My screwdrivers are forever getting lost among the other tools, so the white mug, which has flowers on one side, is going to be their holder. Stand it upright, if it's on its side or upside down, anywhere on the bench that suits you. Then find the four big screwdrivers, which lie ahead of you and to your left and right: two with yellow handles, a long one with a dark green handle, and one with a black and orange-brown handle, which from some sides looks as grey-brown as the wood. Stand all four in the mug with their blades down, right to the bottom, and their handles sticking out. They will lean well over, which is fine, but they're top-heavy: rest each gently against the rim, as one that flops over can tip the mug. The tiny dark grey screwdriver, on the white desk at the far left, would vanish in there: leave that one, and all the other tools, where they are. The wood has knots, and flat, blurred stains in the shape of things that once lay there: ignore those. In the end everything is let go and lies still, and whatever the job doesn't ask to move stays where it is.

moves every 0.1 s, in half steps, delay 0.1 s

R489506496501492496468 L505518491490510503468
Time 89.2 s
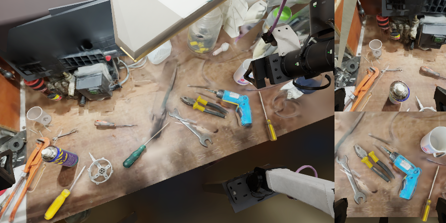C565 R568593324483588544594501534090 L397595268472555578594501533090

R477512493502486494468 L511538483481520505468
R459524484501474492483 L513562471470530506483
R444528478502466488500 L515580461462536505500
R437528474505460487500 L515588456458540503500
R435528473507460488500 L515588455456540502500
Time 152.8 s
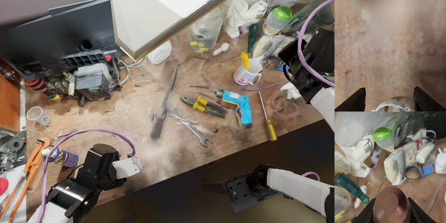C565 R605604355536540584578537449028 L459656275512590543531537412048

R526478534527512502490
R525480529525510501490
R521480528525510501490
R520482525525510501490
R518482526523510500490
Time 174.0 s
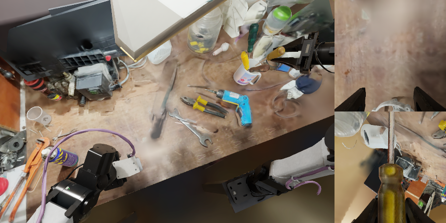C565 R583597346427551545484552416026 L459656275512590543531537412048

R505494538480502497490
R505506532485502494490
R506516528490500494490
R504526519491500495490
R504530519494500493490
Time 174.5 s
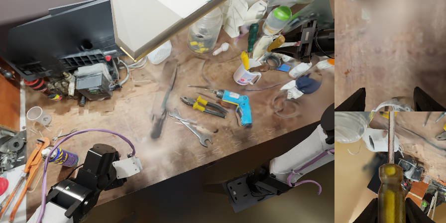C565 R585597353427553542484547413026 L459656275512590543531537412048

R502532516496500494490
R502534518498500495490
R502542516496500494490
R504544519495500496490
R504544519496500494490
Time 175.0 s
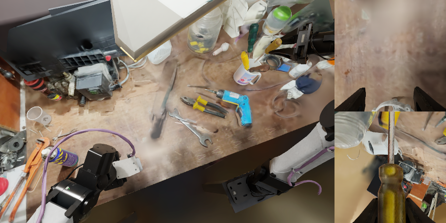C565 R586602355427553542484547413026 L459656275512590543531537412048

R504544519496500494490
R504546519498500495490
R505548519498500493490
R507554520500500494490
R507556520503500493490
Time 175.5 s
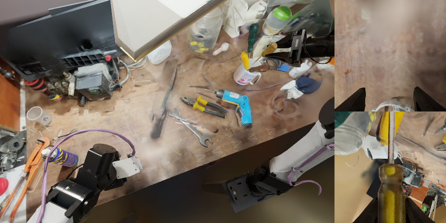C565 R587608357427553542484547413026 L459656275512590543531537412048

R509562516505500491490
R509564514509500493490
R510562508512500492490
R509554504516500491490
R506542496517500489490
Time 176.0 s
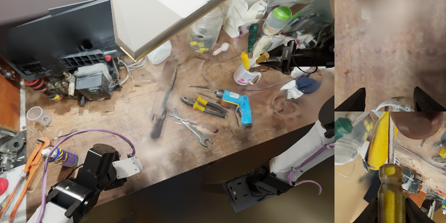C565 R587621358426552543486551415026 L459656275512590543531537412048

R506530490517500489490
R510518487515502489490
R508518486510504491490
R508520486507504492490
R509520488505504491490
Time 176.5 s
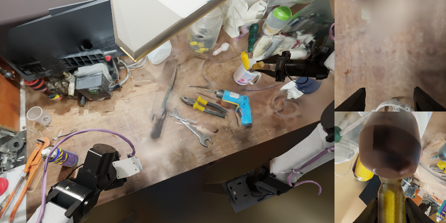C565 R587627356426548548487559420026 L459656275512590543531537412048

R509520488501504492490
R508524490499504491490
R509526488500504489490
R509528488500504489490
R510528487497506490490
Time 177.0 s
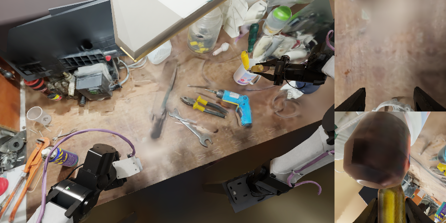C565 R586629355425544550487564424026 L459656275512590543531537412048

R510530487494506489490
R511530489492506488490
R510528491490506487490
R511528494490506487490
R511528494489506489490
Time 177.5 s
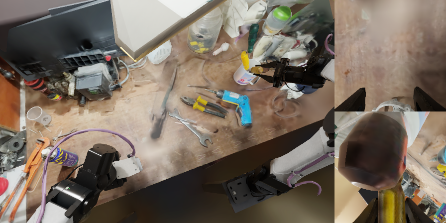C565 R586629354425542551486566426026 L459656275512590543531537412048

R511528494489506489490
R511528494489506489490
R509526493489506489490
R510524495489506489490
R510524495489506489490
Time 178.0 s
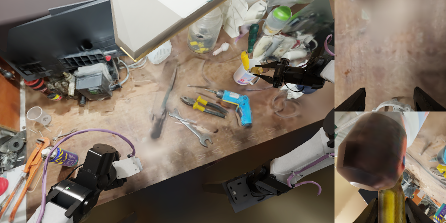C565 R586629353425542552486566426026 L459656275512590543531537412048

R510524495488504491490
R510522495488504491490
R510522495489504489490
R511522498491504490490
R510522497491504490490
R511520498490504492490
R511520498490504492490
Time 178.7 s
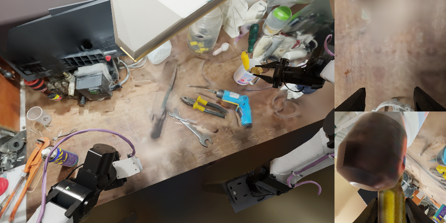C565 R586630353426543552487566426026 L459656275512590543531537412048

R511520498490504492490
R511520498490504492490
R512520496490504492490
R512520496490504492490
R511520498490504492490
R507512494493504495490
R503504493494502498490
R499494487496500500490
R495482479497500503490
R491470467
R486456458495500507490
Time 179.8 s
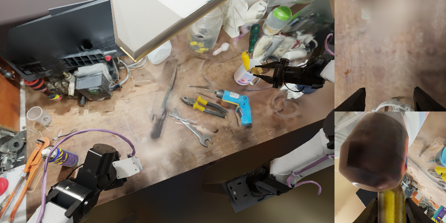C565 R586630353428546552490566426026 L459656275512590543531537412048

R483442450496498511490
R475430449498498516490
R472422451502496518490
R469414454505496521490
R469410464506500524490
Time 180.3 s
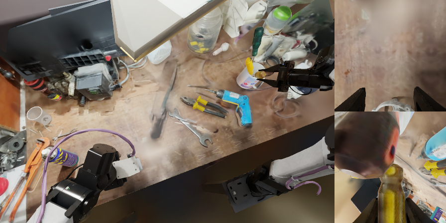C565 R586625344432554549491561421026 L459656275512590543531537412048

R471408476505506526490
R469406492500516528490
R467406507495524528490
R461408513498520527490
R454412514503514527490
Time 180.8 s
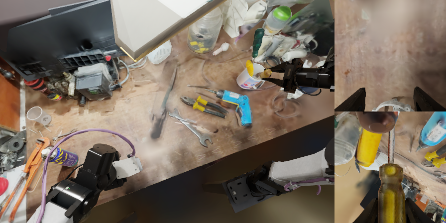C565 R586618342439559554477552417026 L459656275512590543531537412048

R456422513510504525490
R461428511515498523490
R467434509519494522490
R466436506520490521490
R464436505521488519490
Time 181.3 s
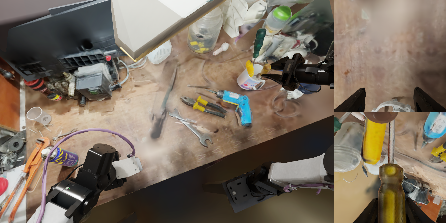C565 R585616343442560555470547417026 L459656275512590543531537412048

R464438503521486519490
R464440503521486519490
R468444505521486519490
R471452504517488517490
R475462503515488517490
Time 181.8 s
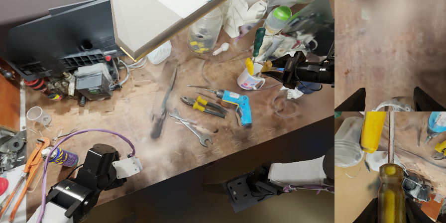C565 R583612343440557557469549418026 L459656275512590543531537412048

R481468505514490514490
R485474505513492511490
R490482505510494508490
R494490504507496503490
R499494504506498500490
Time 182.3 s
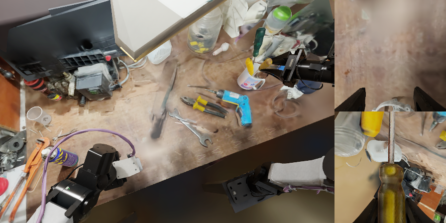C565 R581609343435551557469550419026 L459656275512590543531537412048

R500496504
R500498504
R501498503
R501498503
R501498503
hold
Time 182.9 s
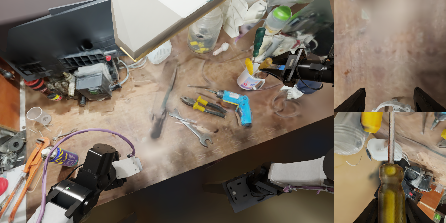C565 R581608343435550557469551420026 L459656275512590543531537412048

hold
hold
hold
hold
hold
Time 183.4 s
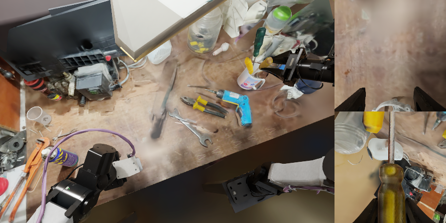C565 R581608343435550558469552420026 L459656275512590543531537412048

R500504506494504498490
R502506511488510498490
R500506517482518495490
R496508522477522493490
R495506524475526492490
R496504522473528492490
R502502522472530489490
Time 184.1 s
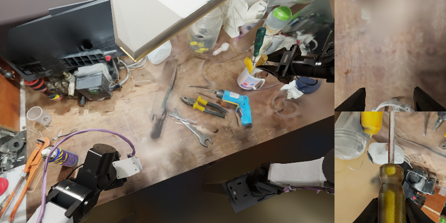C565 R577608347439555557465547419026 L459656275512590543531537412048

R507504522470532488490
R507506522470532488490
R508512523470530488490
R513522522474526490490
R517534522478522489490
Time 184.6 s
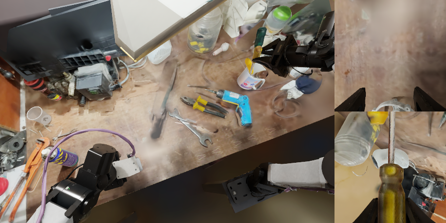C565 R573605352447561559460543419026 L459656275512590543531537412048

R524550520482516491490
R529556520488514491490
R533562519489512489490
R536568518491512490490
R538570519491512490490
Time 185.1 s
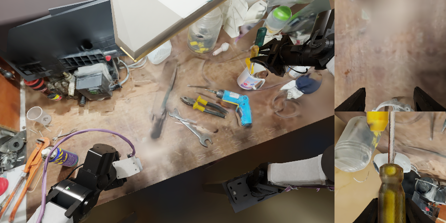C565 R573609354448562559459543419026 L459656275512590543531537412048

R538572519491510490490
R539570515491512490490
R538568513491510490490
R536562507489510489490
R534560507488510491490
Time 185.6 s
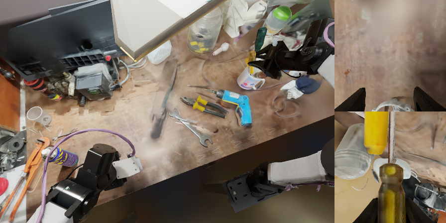C565 R575616356449562560460545420026 L459656275512590543531537412048

R533556504488512491490
R532556500488512491490
R532554500488512491490
R530554499486512492490
R530552499486512492490
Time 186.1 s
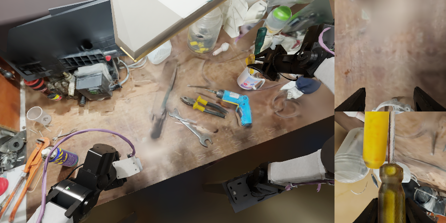C565 R577620356450561561461547421026 L459656275512590543531537412048

R530552499486512492490
R529554496486512492490
R530556494483512494490
R528552494483512494490
R527546496483512494490
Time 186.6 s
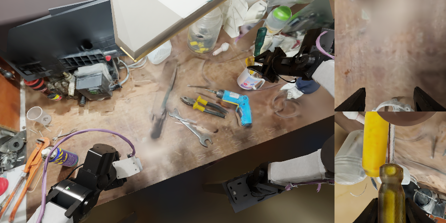C565 R577622356450561561461548421026 L459656275512590543531537412048

R526544495482512495490
R526542495482512495490
R526542495482512495490
R526542495482512495490
R524540494483512494490
R518530492487510495490
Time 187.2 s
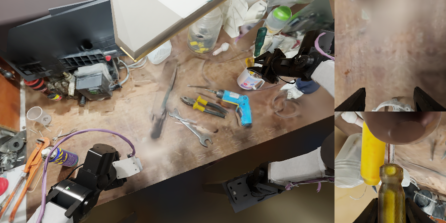C565 R579625357451563561461546420026 L459656275512590543531537412048

R513522490489508496490
R508514490490506498490
R507512492492506499490
R507512492492504499490
R505510491492504499490
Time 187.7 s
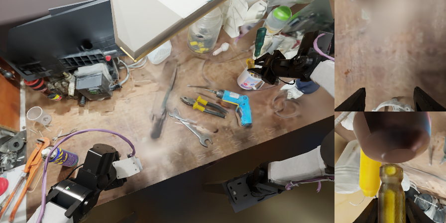C565 R580627357454565560460545420026 L459656275512590543531537412048

R502506494
R500504496
R498504495
R497502497
R497502497
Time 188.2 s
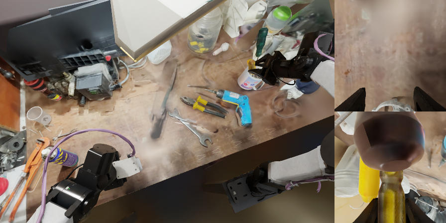C565 R580627356455566560459544420026 L459656275512590543531537412048

hold
R498500499499500502522
R499500497499500502522
R497500497499500502519
R491488507507494503500
R492482505510492502500
R493476502510492502500
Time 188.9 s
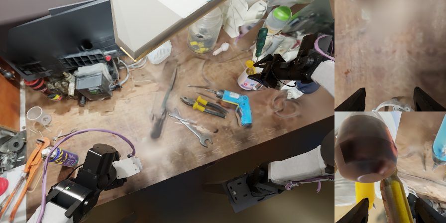C565 R582630354457571556456538418047 L459656275512590543531537412048

R497468497512492502500
R501458492513490501500
R502444484515488501500
R502430477516486502500
R509408467521484502500
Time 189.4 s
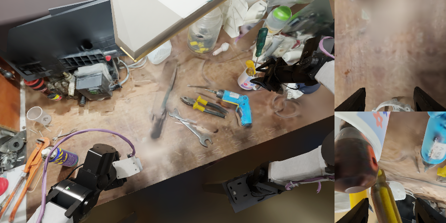C565 R585630349457574552455532417047 L459656275512590543531537412048

R513396456521484502500
R518390453521486502500
R518390453521486502500
R514404469523486500500
R511418483524488499500
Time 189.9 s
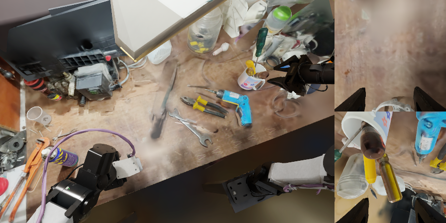C565 R594615340458573554454534418047 L459656275512590543531537412048

R498440495523488500500
R488452504522488500500
R484456509522488500500
R482456512524488499500
R485456516524488499500
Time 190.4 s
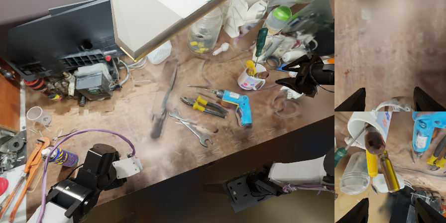C565 R595613338457573553454533418047 L459656275512590543531537412048

R485456516524488499500
R490460515522490498500
R493472512518494498500
R496484509511496498500
R500496506
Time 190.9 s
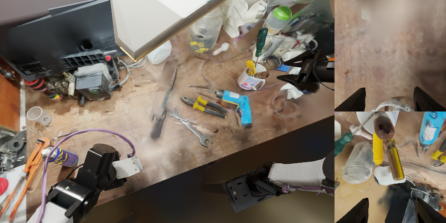C565 R594608339455567559458542420047 L459656275512590543531537412048

R501504503
R500506500
R500506500
R500506500
R501506498
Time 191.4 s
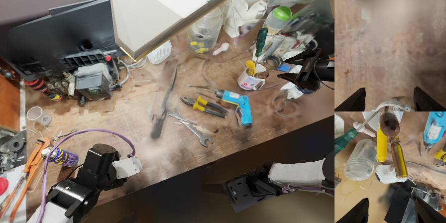C565 R594607339455566560459544420047 L459656275512590543531537412048

R501506498
R501506498
R500506500
R501506498
R501506498
R501506498
R500506500
R501506498
R501506498
R500506500
R500506500
R499504497
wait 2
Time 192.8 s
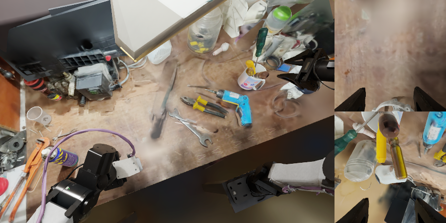C565 R594608339455567559459543420047 L459656275512590543531537412048

done
